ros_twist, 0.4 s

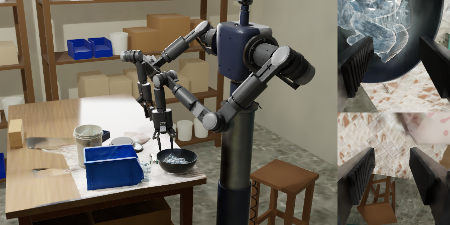R 403 -229 154, -15 -1 -99, 18 -98 -2, 38. L 402 39 90, -10 3 -99, 92 -37 -11, 48. Camera 973 1687 908, -31 -89 -34, -94 33 0

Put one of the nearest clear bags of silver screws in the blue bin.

right_twist: {linear: {x: 0.000, y: 0.000, z: 0.000}, angular: {x: 0.00, y: 0.00, z: 0.00}}
right_gripper: {position: 0.040}
left_twist: {linear: {x: 0.210, y: -0.051, z: -0.004}, angular: {x: -0.09, y: -0.19, z: -0.15}}
left_gripper: {position: 0.050}
